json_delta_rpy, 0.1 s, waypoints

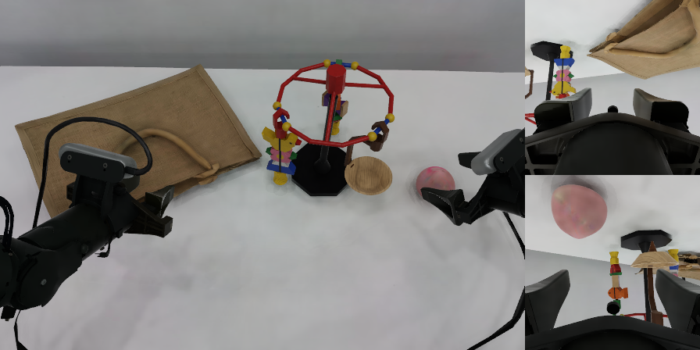R 383 -270 112, 60 58 -55, -69 73 2, 90. L 312 179 183, 77 -30 -56, 36 93 -1, 49. Camera 4 1 698, 54 4 -84, 3 -100 -2

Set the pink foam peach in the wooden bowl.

{"right": {"position": {"x": 1.7, "y": -19.7, "z": -15.3}, "rotation": {"roll": 0.5, "pitch": -1.0, "yaw": -0.3}, "grip": 0.92}, "left": {"position": {"x": 0.3, "y": 0.8, "z": 0.3}, "rotation": {"roll": 0.0, "pitch": 0.1, "yaw": 0.2}, "grip": 0.51}}
